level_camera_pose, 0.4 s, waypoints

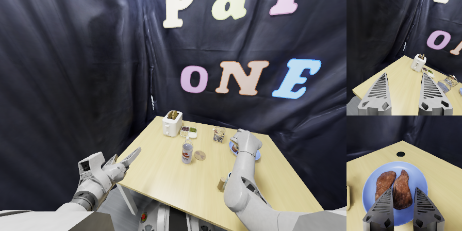R 554 633 523, 55 77 33, 50 1 -87, 76. L -226 410 339, 3 34 94, 94 -32 9, 119. Base. Camera 660, 0 50 87, 100 0 0
R639658381555577533550501413076 L443602335503534594594468509119 B500500500

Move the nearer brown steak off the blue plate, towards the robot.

R638659380555577532550500414077
